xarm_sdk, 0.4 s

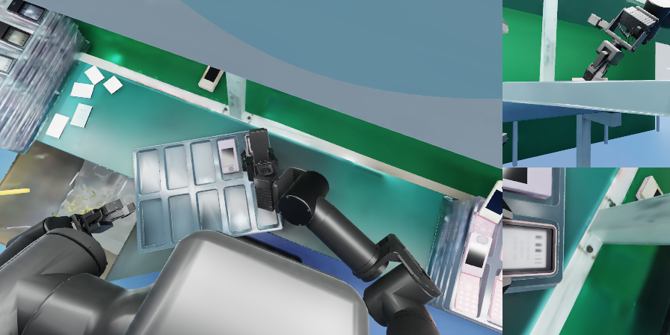R 382 91 38, 56 33 -76, 51 -86 1, 52. L 98 392 19, 78 -63 0, 0 0 -100, 84. Camera 162 23 850, 20 8 -98, 36 -93 0
right.set_servo_cartesian([381.9, 90.7, 37.8, 179.5, -40.4, 30.9])
right.set_gripper_position(418)
left.set_servo_cartesian([98.2, 392.3, 18.6, -90.0, 0.0, -128.7])
left.set_gripper_position(673)

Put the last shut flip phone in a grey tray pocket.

right.set_servo_cartesian([380.7, 90.3, 32.4, 179.9, -40.2, 30.9])
right.set_gripper_position(548)
left.set_servo_cartesian([98.2, 392.3, 18.6, -90.1, 0.0, -128.6])
left.set_gripper_position(679)
